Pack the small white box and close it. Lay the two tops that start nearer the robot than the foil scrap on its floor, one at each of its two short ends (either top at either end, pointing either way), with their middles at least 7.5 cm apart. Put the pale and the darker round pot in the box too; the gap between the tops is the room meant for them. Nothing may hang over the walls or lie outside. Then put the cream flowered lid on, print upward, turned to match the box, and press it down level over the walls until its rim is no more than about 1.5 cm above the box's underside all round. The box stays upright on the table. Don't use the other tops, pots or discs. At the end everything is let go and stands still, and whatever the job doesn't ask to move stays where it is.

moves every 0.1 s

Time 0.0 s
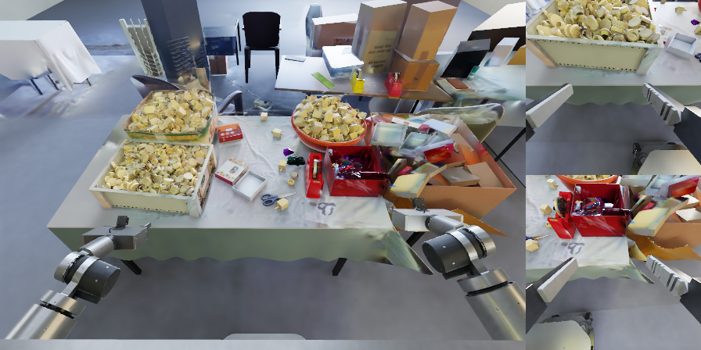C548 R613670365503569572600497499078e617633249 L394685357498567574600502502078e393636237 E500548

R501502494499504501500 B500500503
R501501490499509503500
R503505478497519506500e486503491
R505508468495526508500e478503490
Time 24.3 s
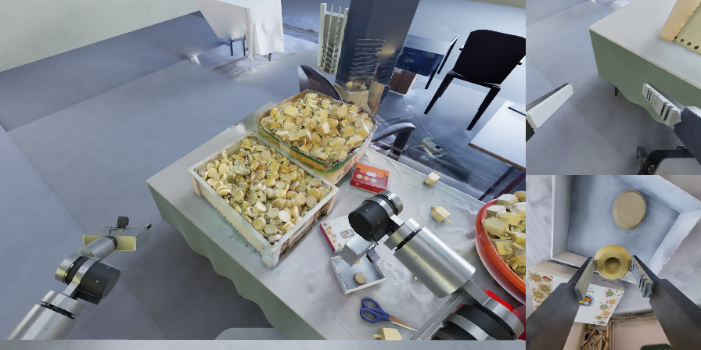C549 R573694333501600500421501439038e597624274 L394686360499567574600502499078e390636240 E500548

R501517500
R500519500
R500515500e506499502
R500510500e508499503
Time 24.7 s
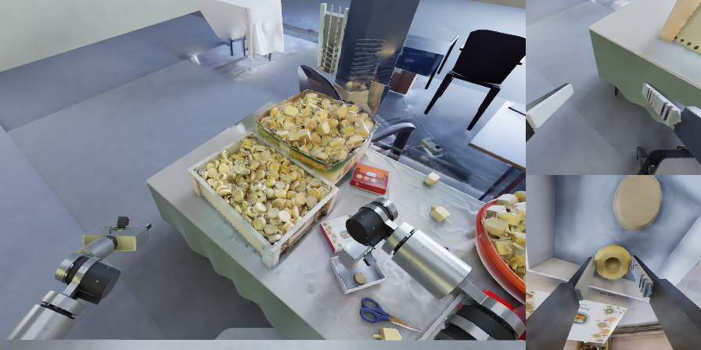C549 R573701332501600500421501439038e598624274 L394686360499567574600502499078e390636240 E500548

R501505500500500500514
R500502500500500500509
hold
hold
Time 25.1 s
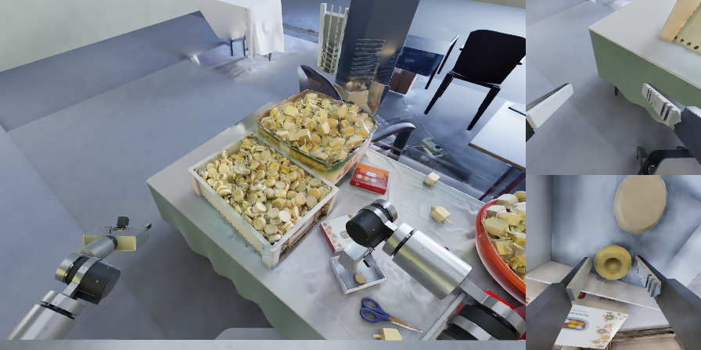C549 R573702332501600500421501439047e599624274 L394686360499567574600502499078e390636240 E500548

hold
hold
R500493500
R500485500
R501471495500498501500
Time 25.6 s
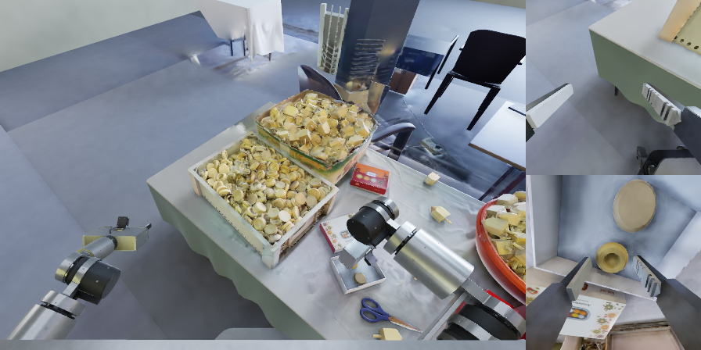C549 R573697332501600500422501438047e600624273 L394686360499567574600502499078e390636240 E500548

R503460491500497501500
R510472468501485502505
R515487447502474504505
R520495436502472504506
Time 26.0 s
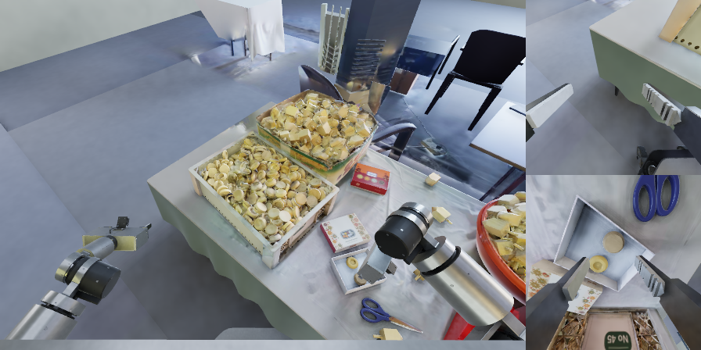C549 R577686318496600503441500419053e610629262 L394686360499567574600502499078e390636240 E500548

R520495436502472504500
R519495435501472503500
R519494436501472504500
R517496444501475504500
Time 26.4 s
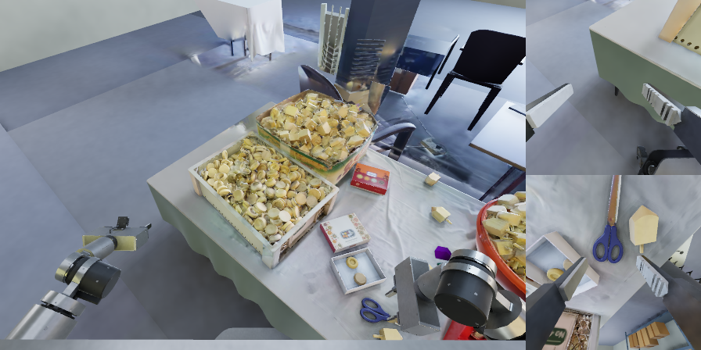C549 R584683291489599502479500402055e626631241 L395686360499567574600502499078e390636240 E500548

R515499452502478503500
R508508473501488501500
R503516491
R500510499
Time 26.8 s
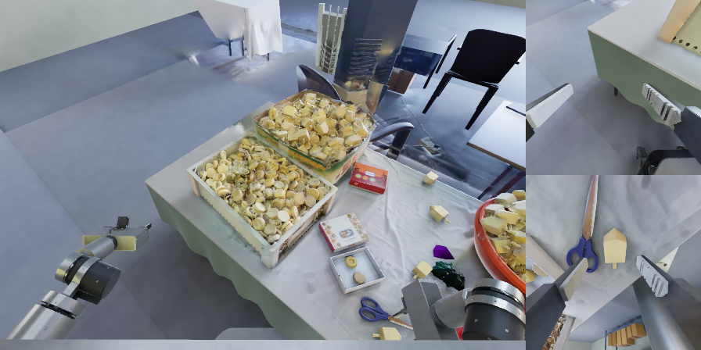C548 R585690284487599501494500400055e632633234 L392691362499567574600502499078e388641242 E500548

R500503499e496502496
Re495502497
hold
hold
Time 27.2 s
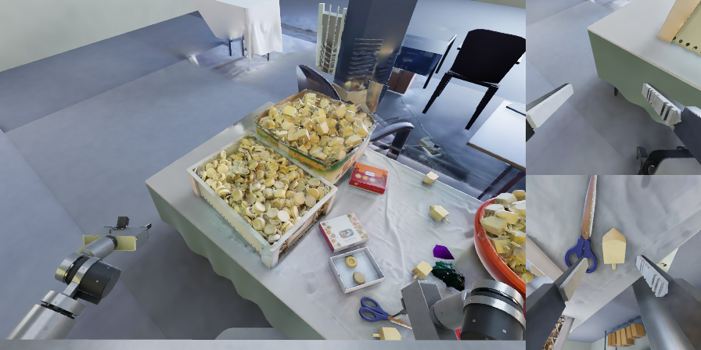C548 R585691284487599501495500400055e631633233 L392691362499567574600502499078e388641242 E500548

hold
R498506499
R495512498
R495517498499501500500
R496519499
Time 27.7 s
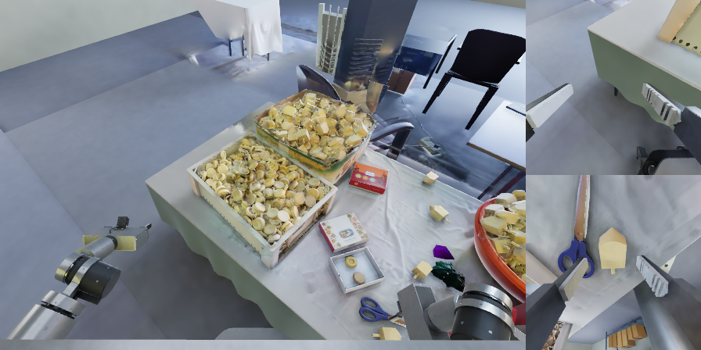C548 R584696283487599500494500400055e630634232 L392691362499567574600502499078e388641242 E500548

R498517500
R499514499e494502492
R499508499500500500462e493503493
R499503500500500500462
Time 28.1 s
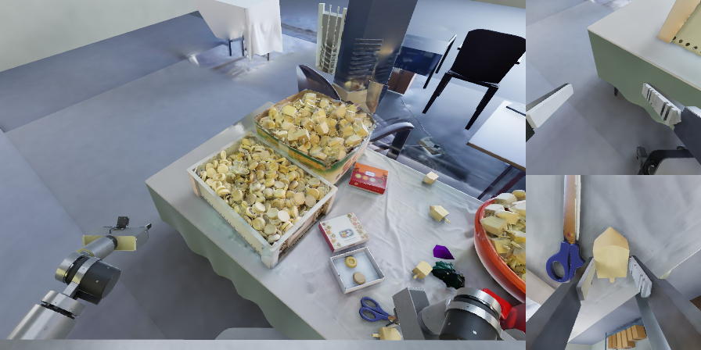C548 R583701283487599500494499400035e628634230 L392691362499567574600502499078e388641242 E500548

R500501500500500500482
R500501500500500500486
R500501500500500500486
R500500500500500500486
R501493501
R501486500
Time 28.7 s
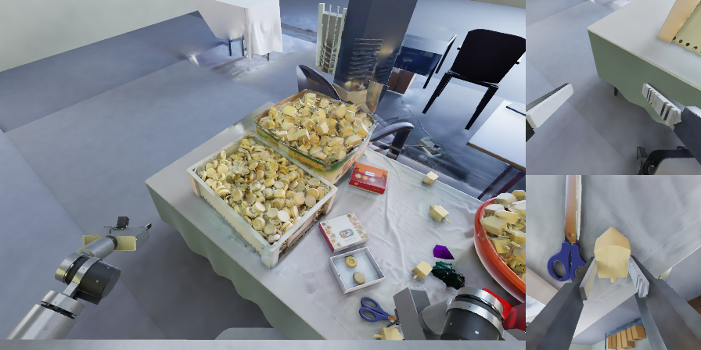C548 R583699283488599500494499400033e628635231 L392691362499567574600502499078e388641242 E500548

R501473503
R503463507
R501474524501515500490
R499488538501530500490e469511518
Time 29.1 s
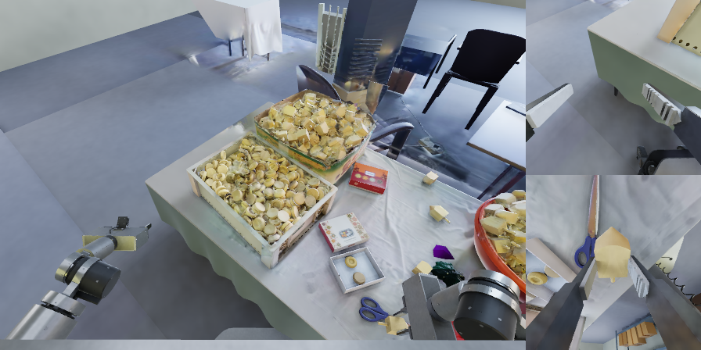C548 R584688289488599502478499402033e624636237 L392691362499567574600502499078e388641242 E500548

R498495546501534500490e464510523
R497498549500535501490
R497499551500534501490
R498499551501534500490
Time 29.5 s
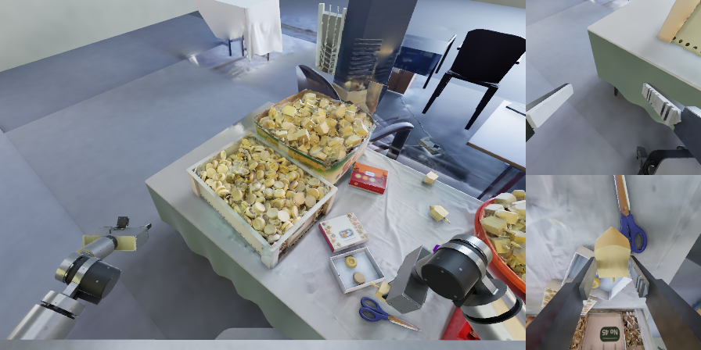C548 R584687310491599508432500427033e611638248 L392691362499567574600502500078e388641242 E500548

R498499550501534500490
R497499550500534500490
R497501543500529500490
R498503536501524500490
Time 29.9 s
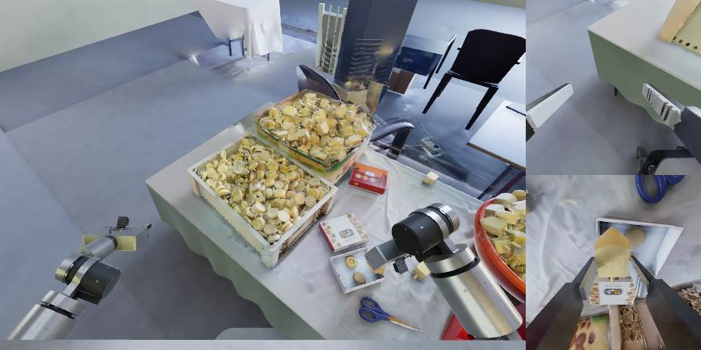C548 R583687329496599512406501467033e601636261 L392691362499567574600502500078e388641242 E500548

R499509520501512500490
R499513506e507499503
R500510500e508500500
R501504500
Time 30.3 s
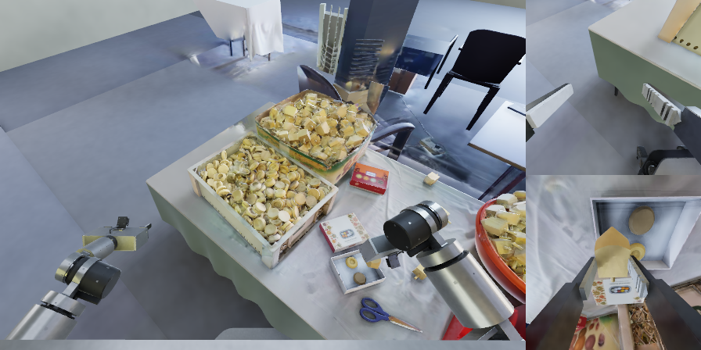C548 R582690333497599514404501473033e601635263 L392691362499567574600502500078e388641242 E500548

hold
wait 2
R500504494
R501507490
R501514493
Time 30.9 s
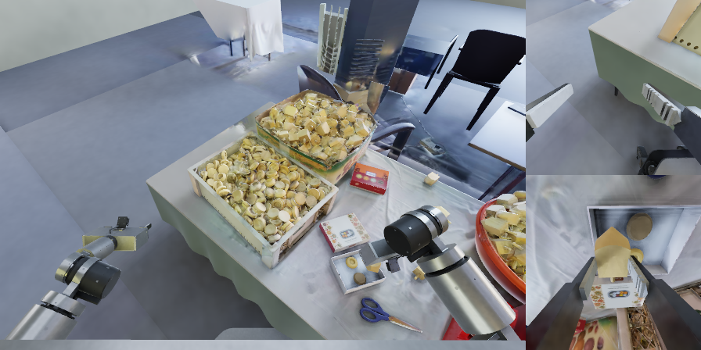C548 R582693330496599513404500473033e601636261 L392691362499567574600502499078e388641242 E500548

R500520498
R500516499
R500511499e508500500
R500506500500500500514e509499502
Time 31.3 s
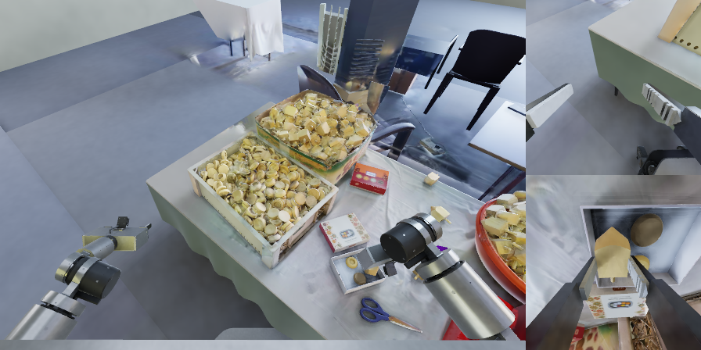C548 R582698330497599514404501473037e603636260 L392691362499567574600502499078e388641242 E500548

R501503500500500500509
hold
hold
hold
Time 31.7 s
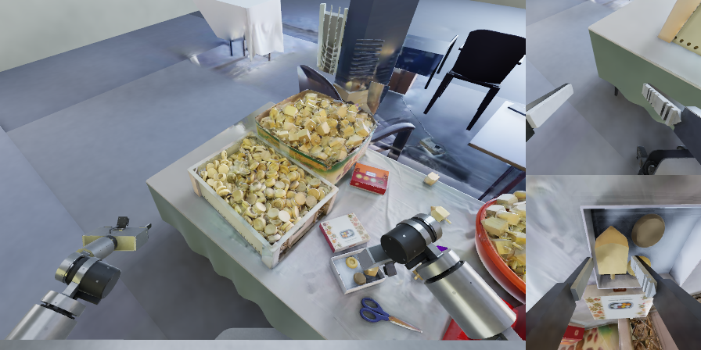C548 R583699330497599514404501473042e604636260 L392691362499567574600502499078e388641242 E500548

hold
R500492500
R500483500
R510479499499509500500
R520477499498517500500
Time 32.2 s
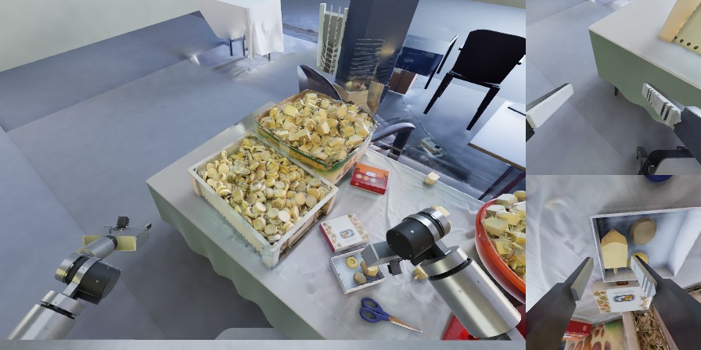C548 R585692329498599512402500481042e604636261 L392691362499567574600502499078e388641242 E500548

R533485499496527501510
R542494499496535502510
R544497498496536502507
R545497497496536501500
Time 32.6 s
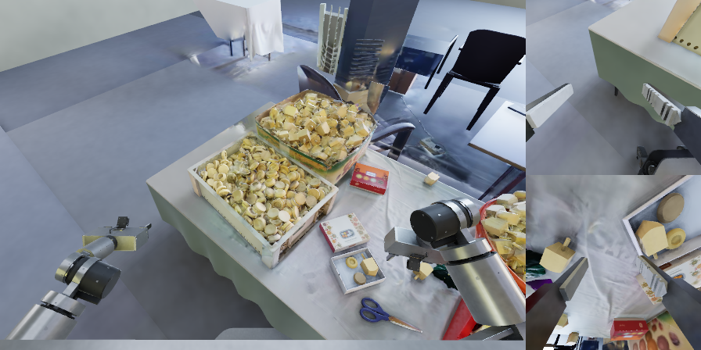C548 R602689328500600507405498532055e606635263 L392691362499567574600502499078e388641242 E500548

R545496498496537501500
R545497498495537501500
R540498499496533501500
R535500499497530501500
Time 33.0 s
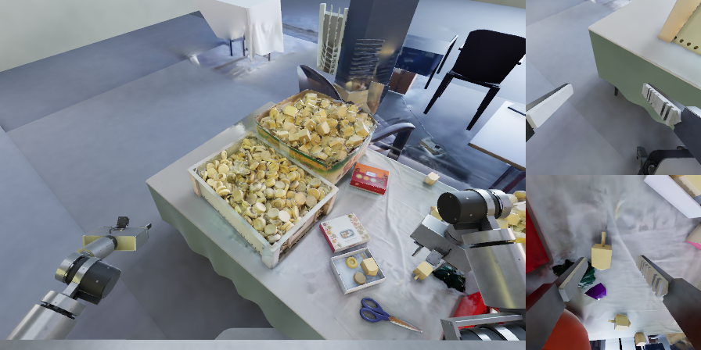C548 R620688327500600500434500575055e609634267 L392691362499567574600502499078e388641242 E500548

R520508499498516501500
R507515500500503500500
R501510500
R500503500
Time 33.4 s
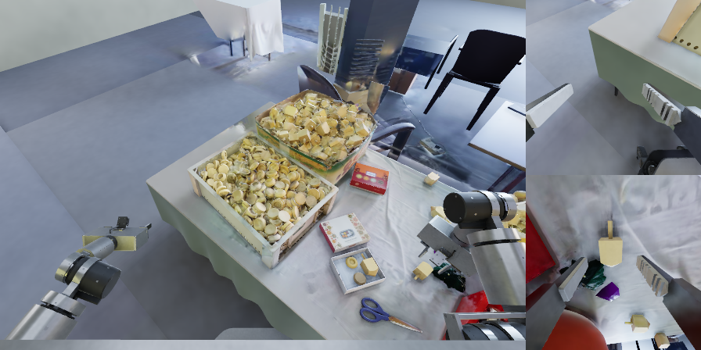C548 R624691327500600499442501581055e611634268 L392691362499567574600502499078e388641242 E500548

hold
hold
R500507500
R501513499500501501500
R501516499
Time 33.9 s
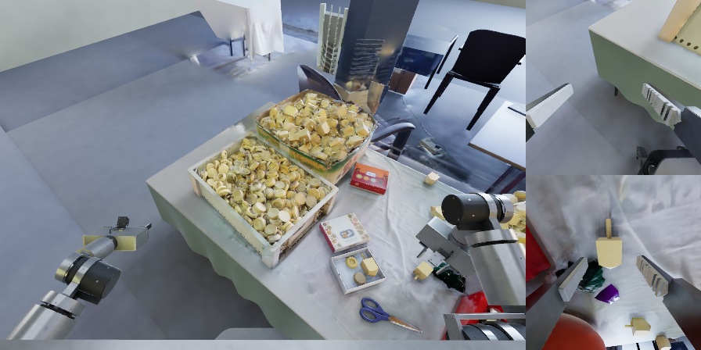C548 R624694328500600500442500581055e611634267 L392691362499567574600502499078e388641242 E500548

R501518500
R501517500
R500514500
R500508500500500500462
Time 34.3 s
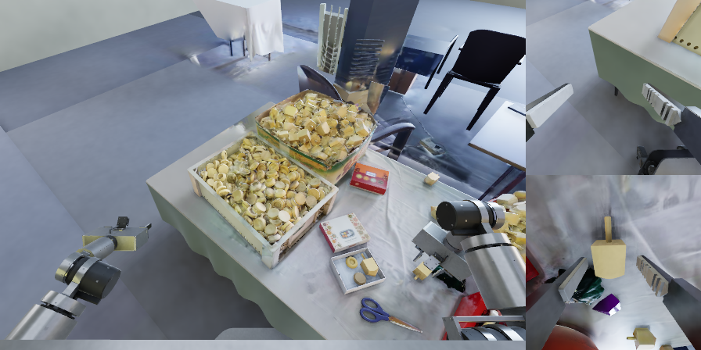C548 R624700328500600500442500581046e611634266 L392691362499567574600502499078e388641242 E500548

R500502500500500500462
R500501500500500500482
R500501500500500500486
R500500500500499500486
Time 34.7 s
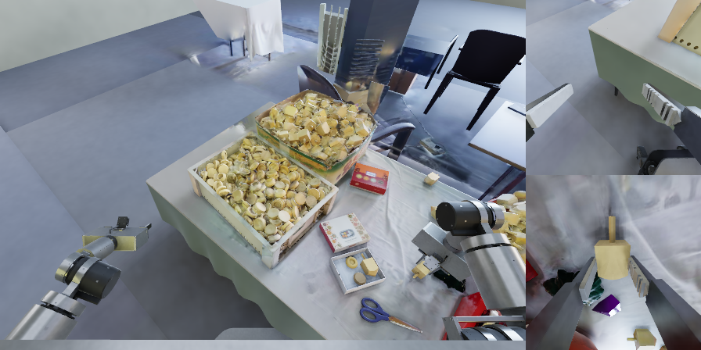C548 R624701328500600500442500581033e611634266 L392691362499567574600502499078e388641242 E500548

R500500500500499500486
R500493500
R500486500
R496473500
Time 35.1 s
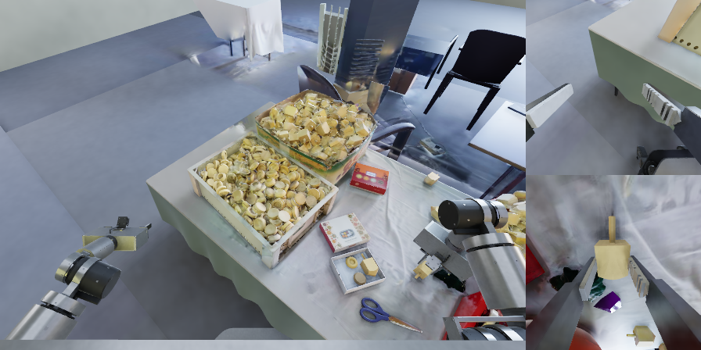C548 R624696327500600499442501581033e610634266 L392691362499567574600502499078e388641242 E500548

R493462500
R471474499500484500490
R450489499500469500490
R440497498499466500490
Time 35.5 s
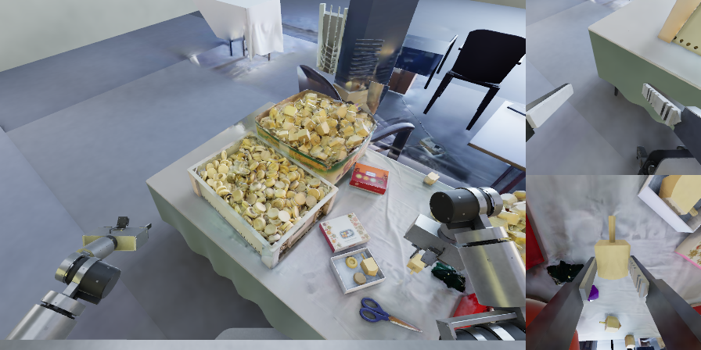C548 R610687328501600500421501561033e606634268 L392691362499567574600502499078e388641242 E500548

R438499498500466500490
R436500498500465500490
R437500498500466500490
R437500498500466500490
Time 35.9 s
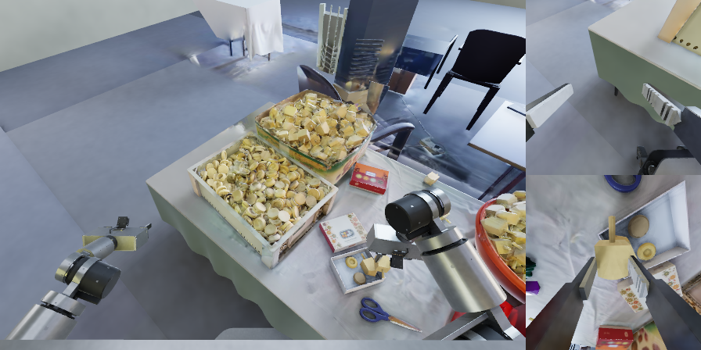C548 R584687327501600499401501514033e597633269 L392691362499567574600502499078e388641242 E500548

R437500498500465500490
R445502498500470500490e489493511
R454504499500475500490e495492512
R477510500500487500490
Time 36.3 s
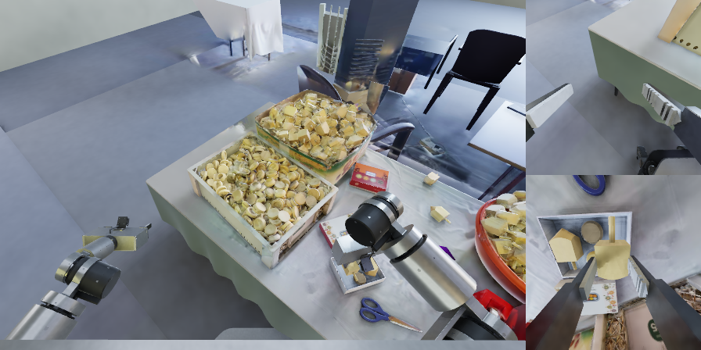C548 R563688326501600499403501474033e591630272 L392691362499567574600502500078e388641242 E500548

R493514500
R499509499
R500503500e506500502
Re506500503
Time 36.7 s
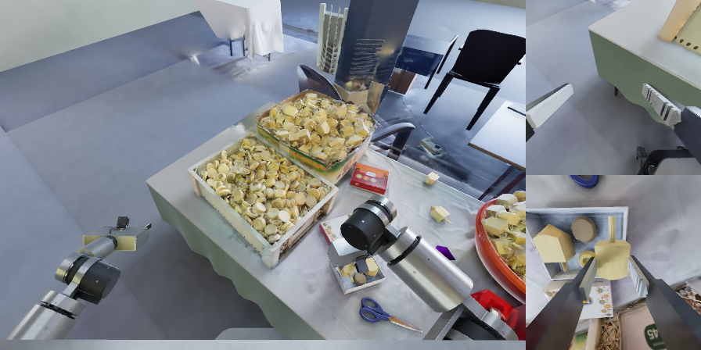C548 R561691326501600499404501473033e591630272 L392691362499567574600502499078e388641242 E500548

hold
hold
hold
R501506501
R501511503500499500490
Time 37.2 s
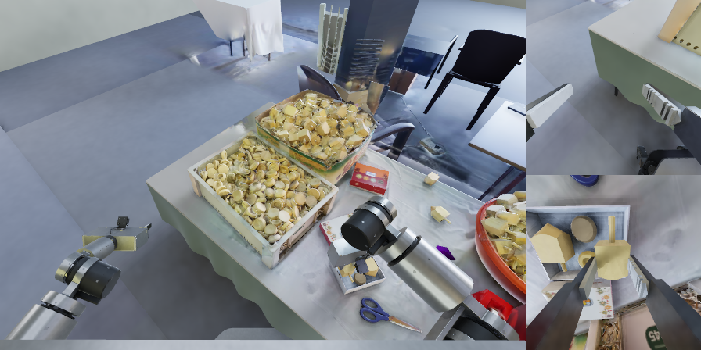C548 R561693326501600499404501473033e592630272 L392691362499567574600502499078e388641242 E500548

R501514502
R500516500e509500502
R500513500e510499503
R501510500
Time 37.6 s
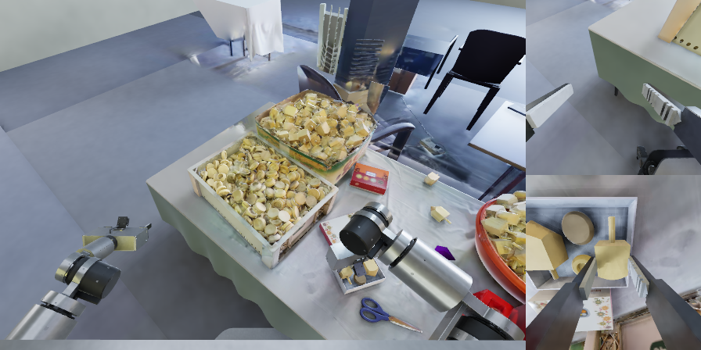C548 R561698327501600499404501472033e594630273 L392691362499567574600502499078e388641242 E500548

R500505500500500500514
R500502500500500500509
hold
Re506499503
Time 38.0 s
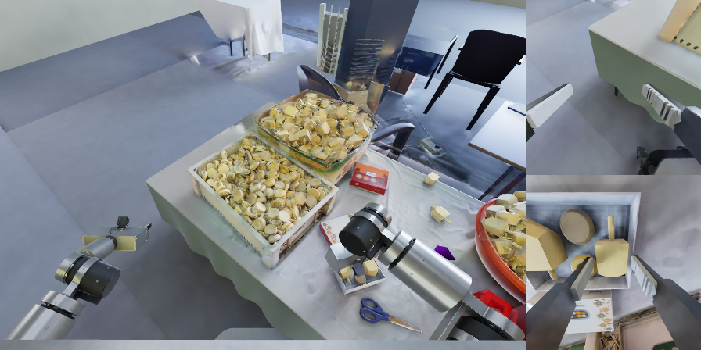C548 R561699327501600499404501472042e595630273 L392691362499567574600502499078e388641242 E500548

Re506499503
hold
hold
hold
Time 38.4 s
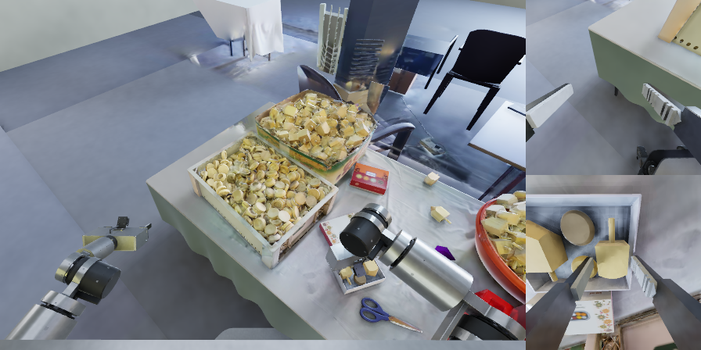C548 R562699327501600499404501472042e596629274 L392691362499567574600502499078e388641242 E500548

hold
R500492500 L508499498500504502495
R500483500 L515497497501507504495
R506480507502491500500 L531492494502514507482
R512479514503483499500 L545489490502521511483
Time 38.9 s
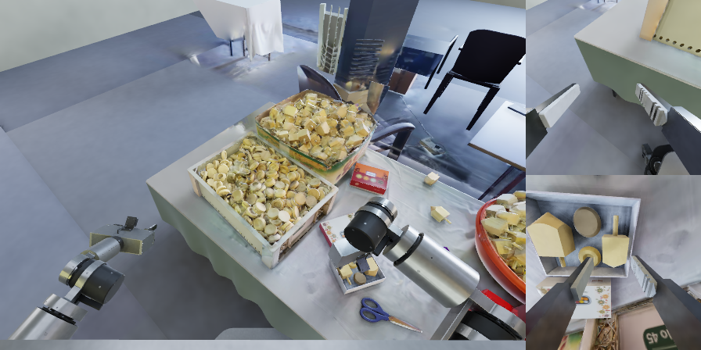C548 R563692329501600501407501463042e598628276 L403688360506566575598510484061e387641241 E500548

R520489522505474498494 L554486488503526513475
R525498529506466498494 L558485487504528514479
R528502531506464497494 L559485486503528515474
R527501531507464498500 L560484486503528515479
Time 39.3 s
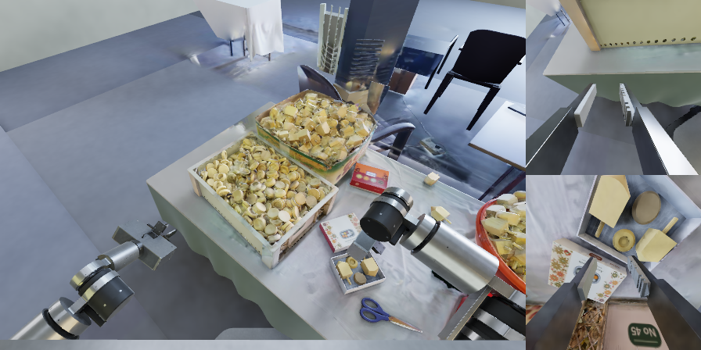C548 R573691341501599511438509422034e608625281 L428682353522566572579532447024e381640244 E500548

R527501531507464498500 L560483487504528515474
R528502531507464498500 L560484487504528515479
R527502531506465498500 L560484487503529515500
R527501530506465498500 L559484488503529514500
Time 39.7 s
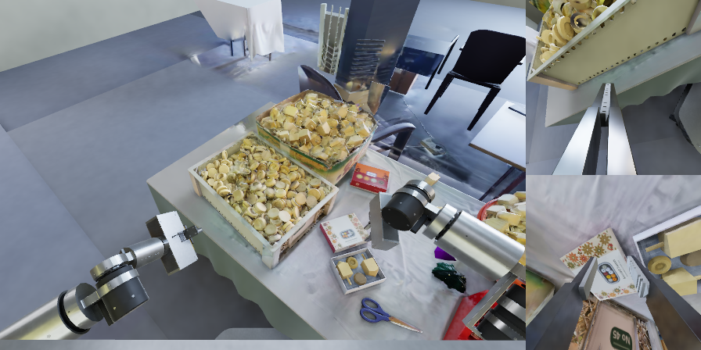C548 R584691354495598519489518402034e619620284 L454675348537568563540549423000e381638258 E500548

R525501529506467498500 L559483488504528514500
R524501527506470498500 L560483487504528515500e532492537
R516500519504479499500 L561483488503528515500e541490534
R510500511502488500500 L561482487503528514500
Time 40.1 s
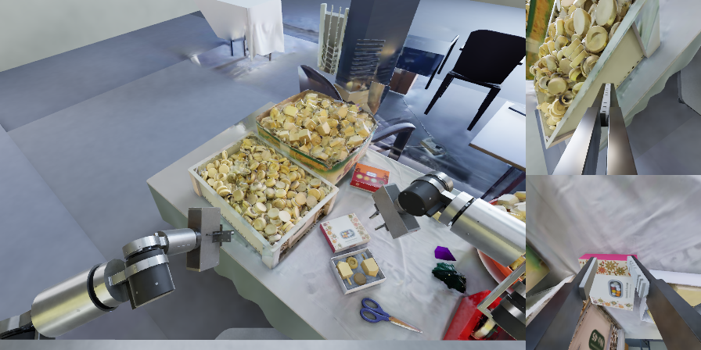C548 R592691363489597523528525407034e625615287 L479668342545575549493557418000e393633274 E500548

R505500505501494500500 L556483488503526513500
R501500501 L551485490503523512500e545482524
R500501500 L536489493502516508500e539491507
L523493495501510504500
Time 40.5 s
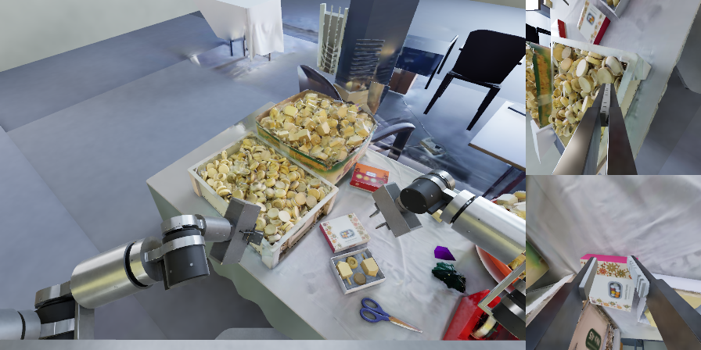C548 R593691364488597523531525408034e625615287 L498662338547580538461557428000e409627284 E500548

L510498498500505502500
L503499500e506501497
Le504503495
hold
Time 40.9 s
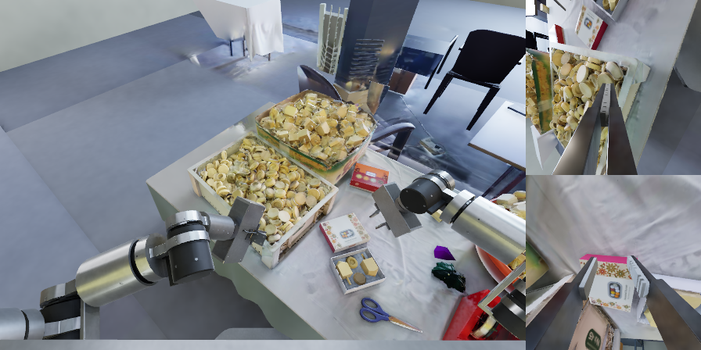C548 R593691364488597523531525408033e625614288 L499662338547580537459557429000e411626284 E500548

R492500500 B503496495
R483500500500498500500 B506492490
R481501500 B508488486
R480501500500498500500 B510485485
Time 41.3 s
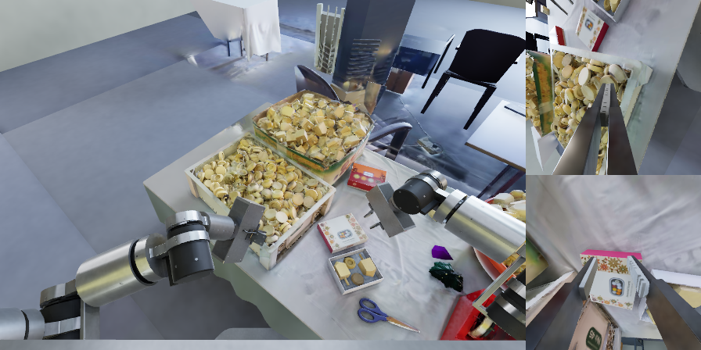C548 R588692364488597523532525409033e623615288 L500662338547580536458557429000e412626284 E500548

R480501500500497500500 B510484483
R480500500 B511483483
R480500499500498500500 B511483482
R480500499 B511483482
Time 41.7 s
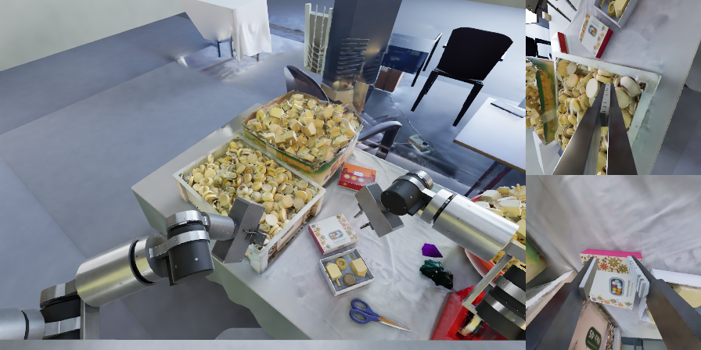C549 R579687362487597522535525410033e617610288 L499657336547580537459557429000e411621282 E500548

R480501499500498500500 B511483482
R480501499500497500500 B511483482
R480500499 B511483482
R480500499500498500500 B511483483
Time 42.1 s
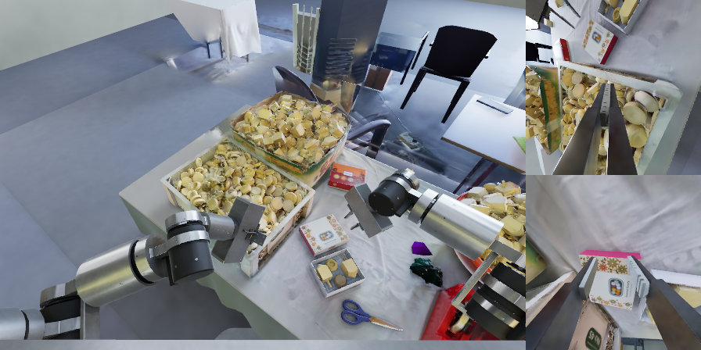C549 R574692362486597521538525411033e616614290 L502662336547580537459557429000e414626282 E500548

R480500499500497500500 B511483482
R480500498 B510483483
R480500498500498500500 B510483482
R480501498500497500500 B510483482
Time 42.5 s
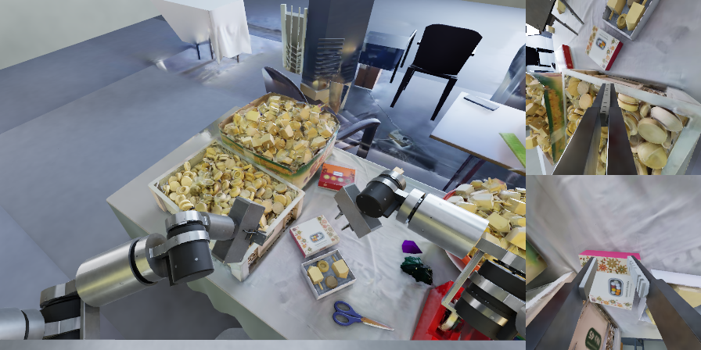C549 R564687359486597521541525412033e607609289 L500657335547580536458557429000e412621281 E500548

R480500498 B511483482
R480500498500498500500 B511483482
R480500498500497500500 B511483483
R480500497 B511483483
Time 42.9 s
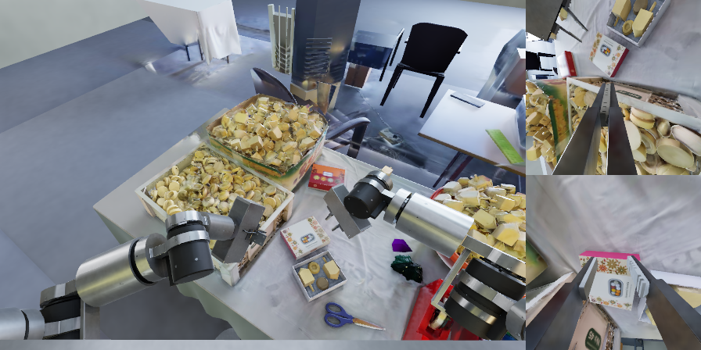C549 R553688356485597520544525414033e600610288 L498658332547580537459557429000e410623278 E500548

R480501497500498500500e484502498 B511483482
R480501497500497500500 B511483482
R479500496 B511483482
R480500496500498500500 B511483482
